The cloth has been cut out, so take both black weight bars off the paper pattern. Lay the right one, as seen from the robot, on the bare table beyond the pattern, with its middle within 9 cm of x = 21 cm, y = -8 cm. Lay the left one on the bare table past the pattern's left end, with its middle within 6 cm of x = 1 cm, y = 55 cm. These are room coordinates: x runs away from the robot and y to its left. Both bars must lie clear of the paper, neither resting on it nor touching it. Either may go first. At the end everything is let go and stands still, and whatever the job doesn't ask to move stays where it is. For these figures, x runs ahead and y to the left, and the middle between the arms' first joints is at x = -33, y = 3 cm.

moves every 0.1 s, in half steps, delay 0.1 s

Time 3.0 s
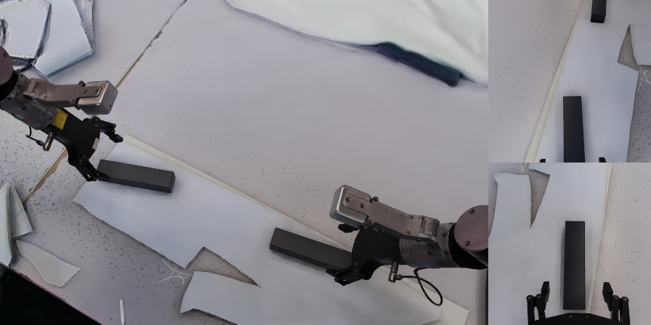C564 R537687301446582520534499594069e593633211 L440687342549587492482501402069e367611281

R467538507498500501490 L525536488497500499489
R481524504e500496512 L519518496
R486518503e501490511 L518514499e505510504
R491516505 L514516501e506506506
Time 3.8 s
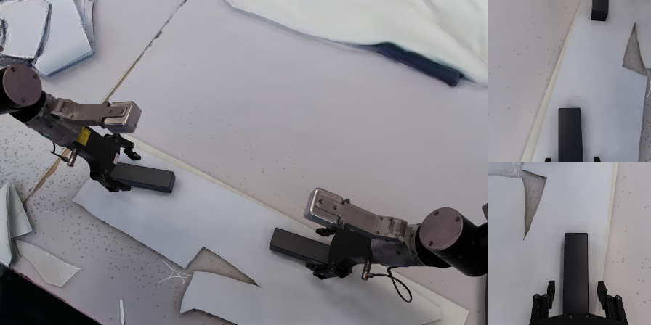C564 R530695303446582520534500594057e591635215 L447696339549587491481500402057e370617283

R490514503 L509512500
R489514501e500496509 L507512501
R492510502e502492508 L505508502e503498505
R498504501 L504504503e500492504
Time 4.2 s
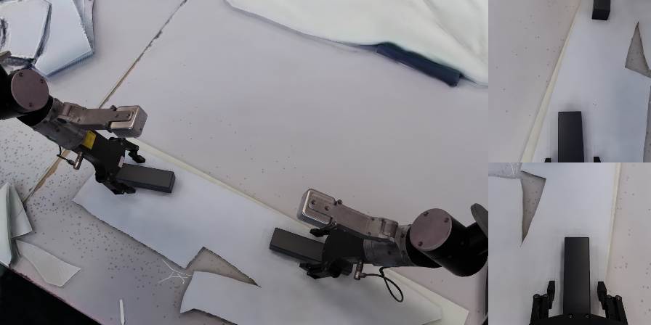C564 R528698304446582520534500594057e590635216 L448698339549586490482500402057e370619283

hold
L497500504
L497498504
hold
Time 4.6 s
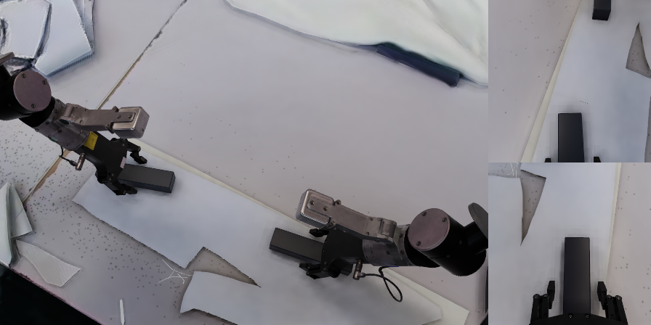C564 R528698304446582520534500594057e590635216 L449698339549586490482500402057e371619284

hold
hold
hold
R500500500500500500460 L500500500500500500460
R500500500500500500460 L500500500500500500460
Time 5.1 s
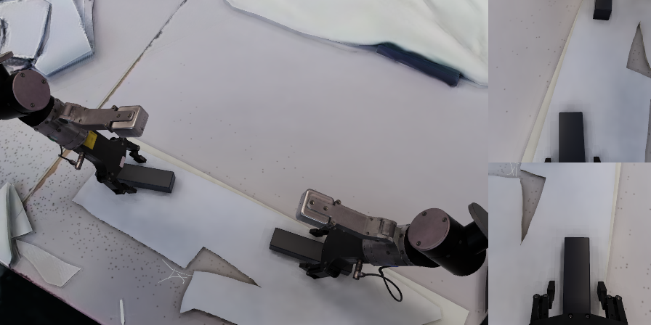C564 R528698304446582520534500594045e590635216 L449698339549586491482500402047e371618284

R500500500500500500460 L500500500500500500460
R500500500500500500466 L500500500500500500466
R500500500500500500466 L500500500500500500466
R500500500500500500466 L500500500500500500466
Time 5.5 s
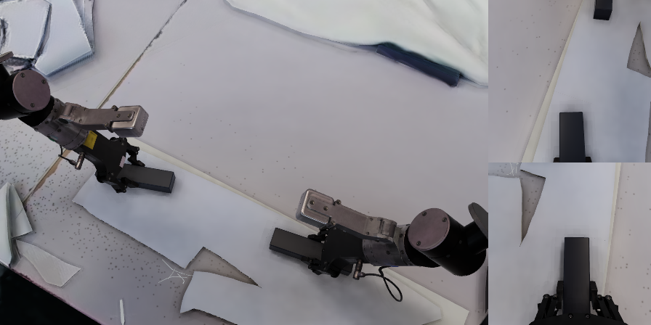C564 R528698304446582520534500594034e590635216 L449698339549586491482500402034e371618284

R500496500 L500496500
R500494500 L500494500
R501478502 L500478500
R501462502 L502464499502498499490
R518442515503504501490 L485446511502494499490
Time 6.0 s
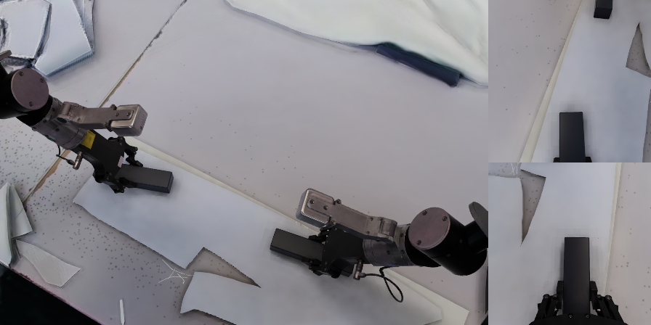C564 R528697303447583518534501594034e591634216 L448697339549587491483499401034e370615284

R534428532504506503490 L466436521502490499490
R570442555504508500490 L430454539504484503490e503350514
R593462567504510500490 L405476548504484503490
R606480576504512500490 L381498553501480506490
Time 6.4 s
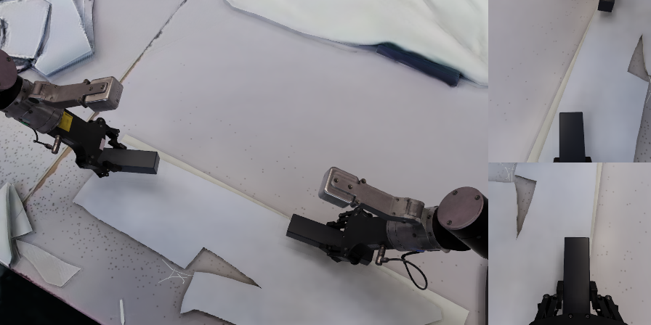C564 R537689308447583520538502593034e592630218 L440687343551586495492500400034e369596285

R606484579504512500490e497466540 L383500556502478503490
R602490576504512500490e492466548 L393500559503478501490
R600494573504512500490 L397504557502480499490
R576516558503510501490 L423526547502482499490
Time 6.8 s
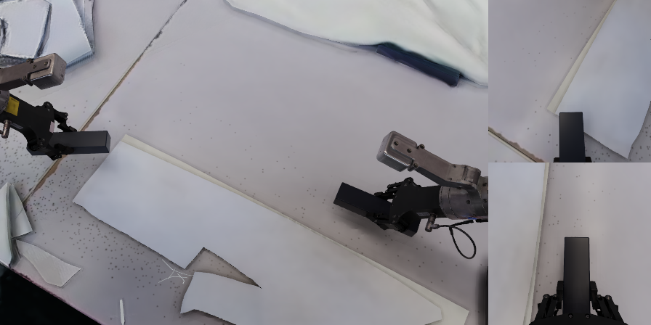C564 R561690323450583525546501589034e590625227 L414689355549587503508499400034e370590286

R555536545503508501490 L446546535502484499490
R523540524 L480546518503490496490
R506534510 L499536510503494496490
R494518506e498496508 L508518507
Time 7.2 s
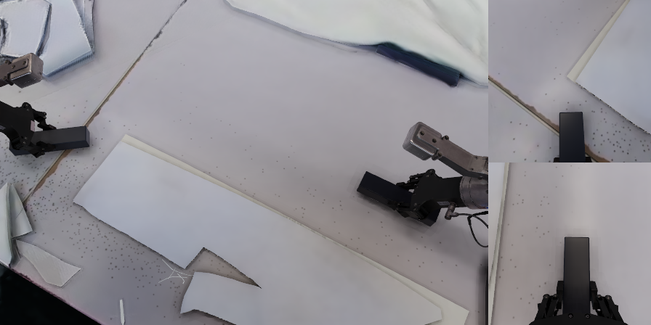C564 R569697328451583527549500587034e586626233 L406698358548587507515499401034e368599285

R497506506e501488506 L507506508
L506500506
L504500503
hold
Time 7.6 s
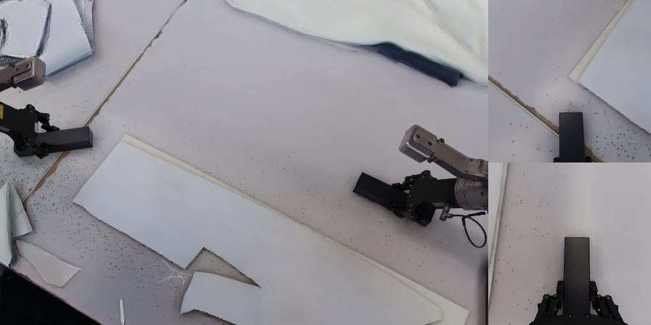C564 R568699329450582528549500587034e586625234 L406699359549587508516500401034e368602285

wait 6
R500496500500502500537 L503498501500500500537
R500494500500502500537 L502496499500500500537
R510468492500500500532 L489466497500500500533
R516442487498500501513 L476440493498502501515
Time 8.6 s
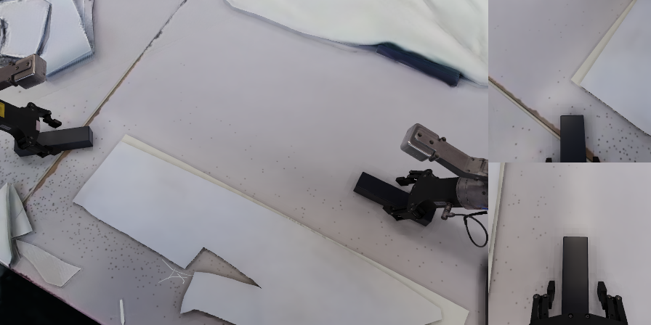C564 R569697329451582528549500587068e587623233 L408696359551585509517501401067e369598285

R524422486 L461428492498502505500
R523420487 L464428488
R513452490 L475454491
R503484496e509480495 L486484496
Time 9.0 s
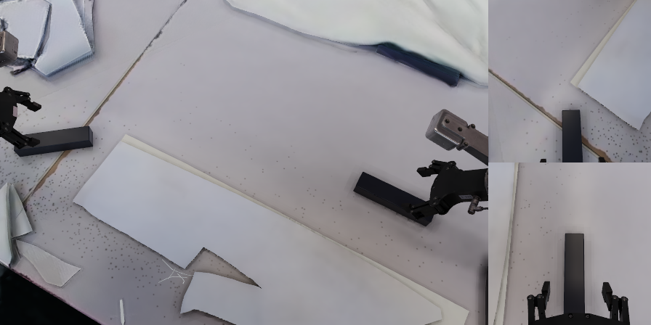C564 R573684327451582529550500587069e591619230 L403684359550586509516501401069e371584286

R495500496e503488501 L497502495
R500502496 L498502497
R500502496 L498502497
R498502497
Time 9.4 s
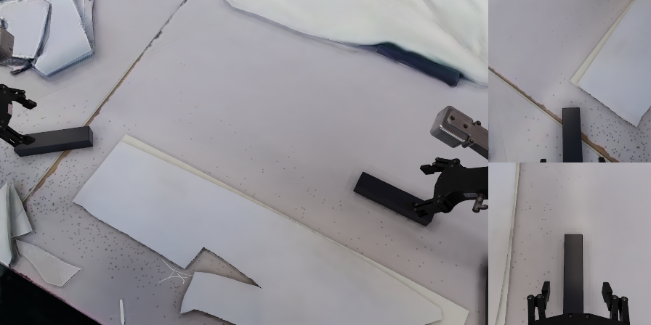C564 R573683327451582529550500587069e592617230 L402683358549586509516501401069e372582286

R498502497
hold
hold
hold
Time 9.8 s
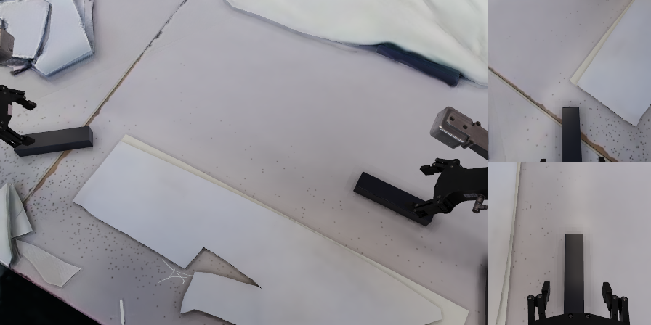C564 R573683326451582529550500587069e592617230 L402683358549587508516501401069e372582286

hold
hold
hold
hold
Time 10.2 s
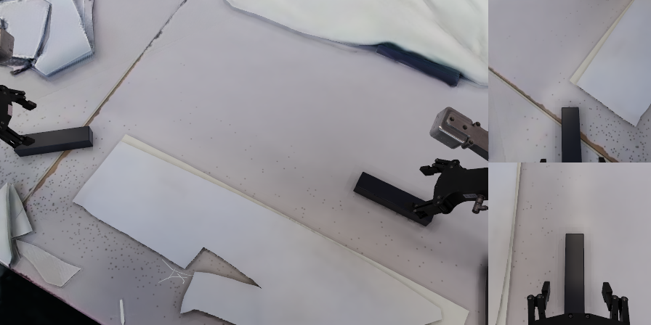C564 R573683326450582528550500587069e592617230 L402683358549587508516500401069e372582286

hold
hold
hold
hold
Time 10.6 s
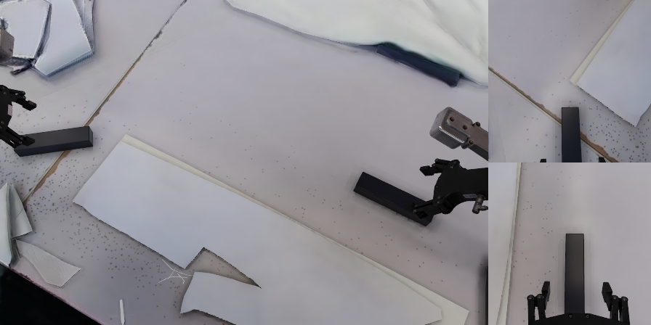C564 R573683326450582528550500587069e592617230 L402683358549587508516500401069e372582286

done
